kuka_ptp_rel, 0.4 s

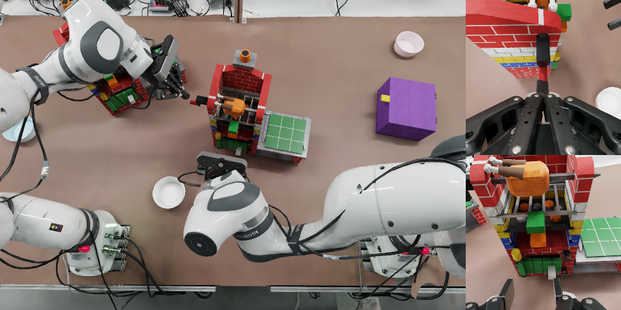R joints 87 17 1 -109 -50 108 124, 195 53 254, 73 -13 -67, -19 -98 -1, 48. L joints -14 -14 -15 -134 -43 121 98, 379 182 317, -15 -53 -83, -97 24 2, 0. Camera -68 31 1063, 32 0 -95, 1 -100 0

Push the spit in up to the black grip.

R: PTP_REL {A1 1.52, A2 -1.65, A3 0.83, A4 3.09, A5 0.82, A6 -5.71, A7 -3.63}
R: GRIP(47.6)
L: PTP_REL {A1 -0.12, A2 0.10, A3 -0.31, A4 0.05, A5 -0.08, A6 0.29, A7 -0.07}
L: GRIP(0.5)
